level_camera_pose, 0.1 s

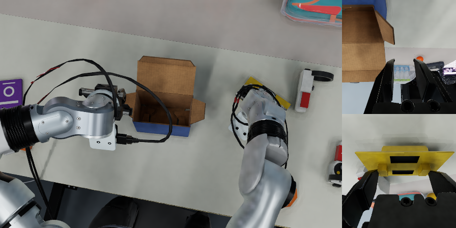R 214 855 252, 31 88 36, -78 3 62, 71. L -114 727 228, 4 85 52, -99 -2 10, 26. Camera 899, 0 97 25, 100 0 0
R554714313531588536422503562071 L472682307504585552401498510026

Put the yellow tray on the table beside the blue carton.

R552711316530586540420500560057
